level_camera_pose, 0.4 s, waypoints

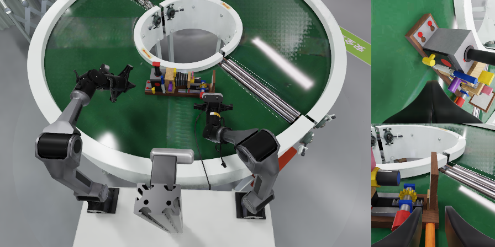R 126 807 569, 9 27 96, 100 -7 -7, 25. L -221 748 583, 42 75 51, 52 -66 55, 0. Camera 921, 1 88 47, 100 -1 0
R531702392509527596600493493025 L445687396542575551552434555000

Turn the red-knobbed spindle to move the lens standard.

R525703391520534592595472489033 L440674379530565570582445516000
